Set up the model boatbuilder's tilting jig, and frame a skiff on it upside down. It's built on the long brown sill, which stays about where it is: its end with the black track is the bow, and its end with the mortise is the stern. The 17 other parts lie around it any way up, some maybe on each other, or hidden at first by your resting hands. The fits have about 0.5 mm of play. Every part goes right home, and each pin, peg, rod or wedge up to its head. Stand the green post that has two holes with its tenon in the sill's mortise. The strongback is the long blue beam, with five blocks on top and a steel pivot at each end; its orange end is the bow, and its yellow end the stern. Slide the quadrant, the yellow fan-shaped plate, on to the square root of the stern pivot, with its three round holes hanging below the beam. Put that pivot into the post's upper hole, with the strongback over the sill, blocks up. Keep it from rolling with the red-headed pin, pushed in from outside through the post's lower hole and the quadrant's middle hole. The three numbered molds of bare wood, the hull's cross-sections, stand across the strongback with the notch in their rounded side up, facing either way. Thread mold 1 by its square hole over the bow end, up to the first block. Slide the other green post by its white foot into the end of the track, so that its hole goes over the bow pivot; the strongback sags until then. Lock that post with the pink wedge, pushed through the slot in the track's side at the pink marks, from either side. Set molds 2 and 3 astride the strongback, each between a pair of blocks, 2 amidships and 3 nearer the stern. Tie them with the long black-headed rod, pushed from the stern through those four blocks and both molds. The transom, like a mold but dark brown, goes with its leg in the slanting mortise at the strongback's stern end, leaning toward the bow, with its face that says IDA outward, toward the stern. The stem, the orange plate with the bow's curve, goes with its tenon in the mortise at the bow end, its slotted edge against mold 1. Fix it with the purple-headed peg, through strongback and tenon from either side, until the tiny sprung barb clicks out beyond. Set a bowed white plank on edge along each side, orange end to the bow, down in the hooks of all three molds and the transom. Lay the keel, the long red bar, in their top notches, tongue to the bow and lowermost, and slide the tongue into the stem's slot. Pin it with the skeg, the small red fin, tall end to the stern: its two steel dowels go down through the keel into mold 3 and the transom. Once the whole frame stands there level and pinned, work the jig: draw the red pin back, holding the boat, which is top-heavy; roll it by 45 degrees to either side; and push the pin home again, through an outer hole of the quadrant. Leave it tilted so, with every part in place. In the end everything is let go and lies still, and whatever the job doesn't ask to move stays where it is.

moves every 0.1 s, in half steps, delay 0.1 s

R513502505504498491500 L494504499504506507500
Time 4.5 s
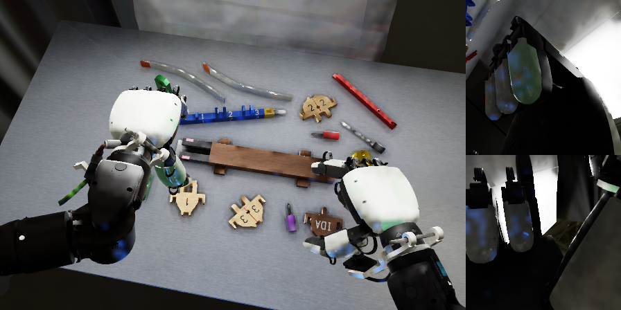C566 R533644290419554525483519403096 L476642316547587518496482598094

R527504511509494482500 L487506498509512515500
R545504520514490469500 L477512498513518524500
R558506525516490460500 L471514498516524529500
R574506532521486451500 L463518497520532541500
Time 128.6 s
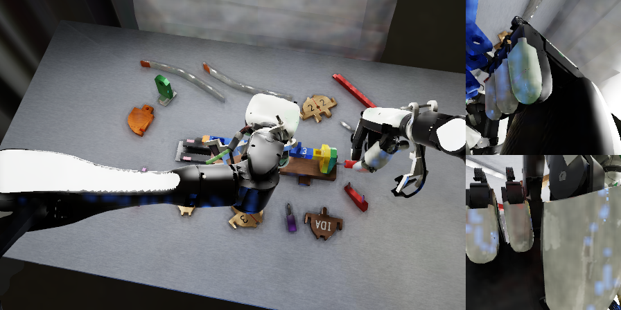C566 R563677322428565476493458410012 L522671327539592495516498599014

R518486500488504502492
R516470509479506498492
R518462521480502494492
R519460525482502493493
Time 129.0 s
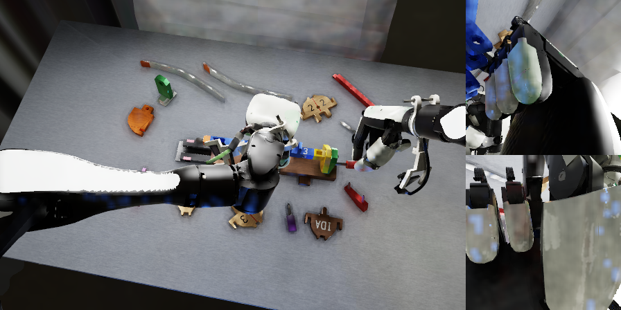C566 R561671323425559469492445417004 L522671327540592495516498599014

R523462524482504493495
R543470522481502487500 L496502501
R556486513489504486500 L496502501
R558500507498506488500
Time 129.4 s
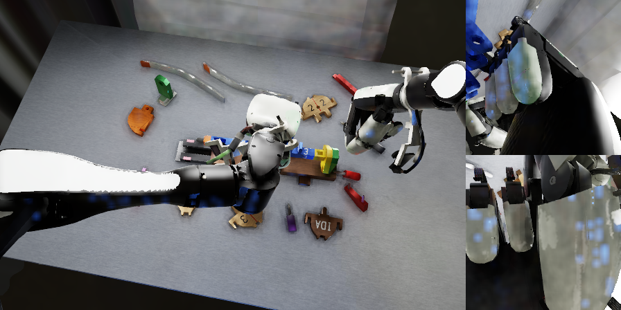C566 R558665326425555463493437423000 L522671326540592495516498599014

R500500500500500500500
hold
R516506499
R543506500502502491500
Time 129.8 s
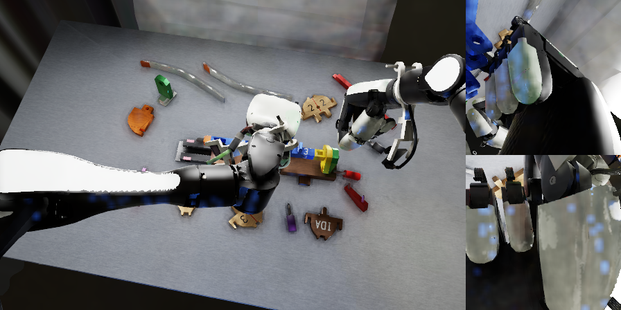C566 R550664326423550461497436423000 L522671326540592495516498599014

R555508501502504489500
R558508503502504489500
R553508502502504489500
R539506500500504492500
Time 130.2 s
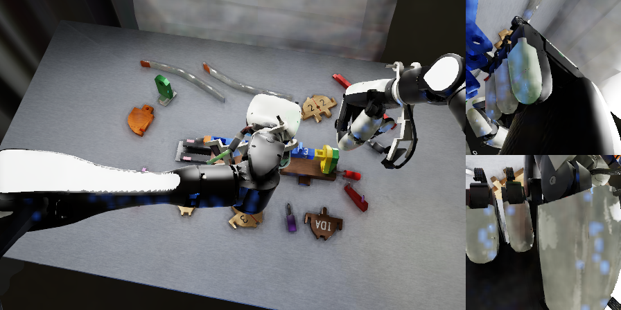C566 R554665326424552462495437423000 L522671326540592495516498599014

R524504499
R510502500
hold
hold
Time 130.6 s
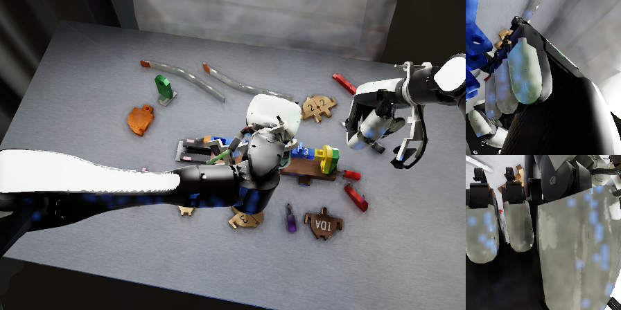C566 R558665326425554463493437422000 L522671326540592495516498599014

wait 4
R515494501504498501514
R529486500509498502508
R544490497511498502515
R558498494513496502514
R563516487515498503526
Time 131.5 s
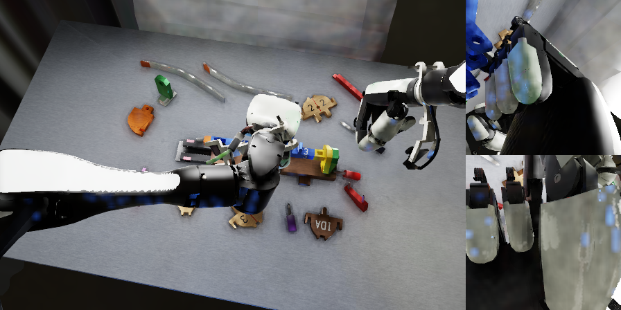C566 R565664326426557463497443418008 L522671326540592495516498599014

R564530481515498503523
R553542477512498500521
R536544478510498500514
R509546482508498500510
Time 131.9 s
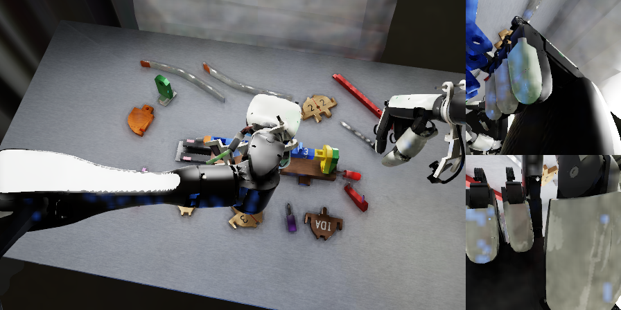C566 R576672322428561466500451413027 L522671326540592495516498599014

R487546486503500504507
R480540490501500504506
R482532493500500502505
R489518496
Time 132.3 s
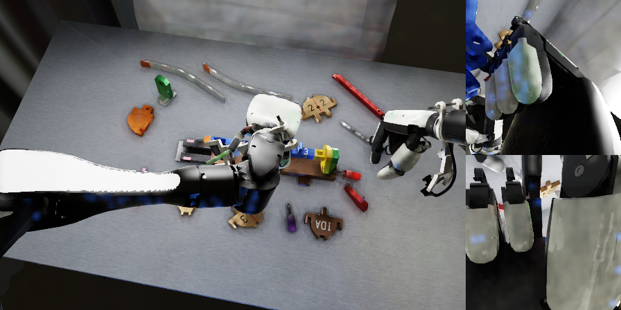C566 R574680320428561467501453412030 L522671326540592495516498599014

R494506499
hold
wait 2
R492510500
R487520496498502502500
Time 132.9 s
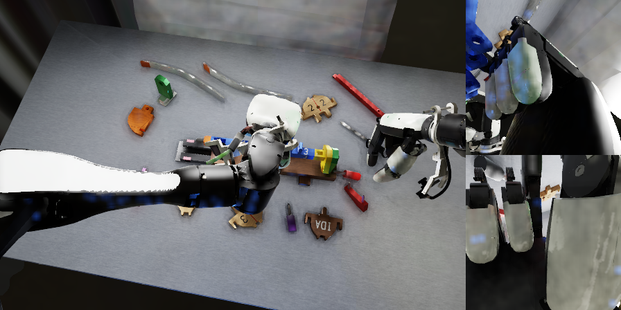C566 R573681320428561467501453412030 L522671326540592495516498599014

R486524493
R489522494
R493516497
R495512497
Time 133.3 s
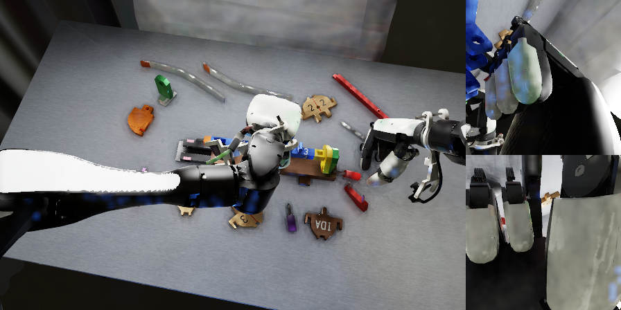C566 R571684319426559467501452412030 L522671326540592495516498599014

R495512497
R495514497
R495514497
R495512497
